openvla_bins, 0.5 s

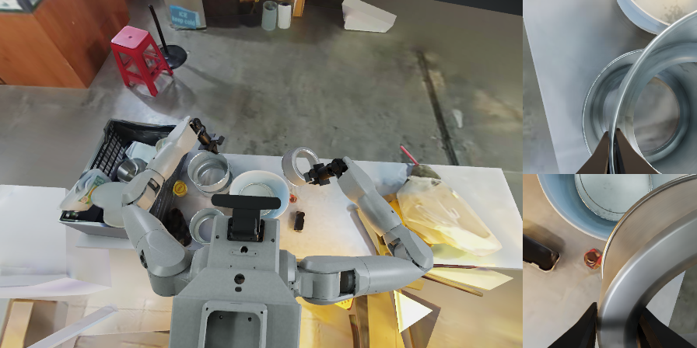R 233 28 1356, -50 31 81, -29 -94 18, 30. L -244 -116 1499, 41 58 70, -29 81 -51, 5. Camera 1467, 1 -48 -88

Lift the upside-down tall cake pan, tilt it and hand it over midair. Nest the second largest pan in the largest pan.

98 126 125 125 95 144 0 126 136 173 128 126 129 0
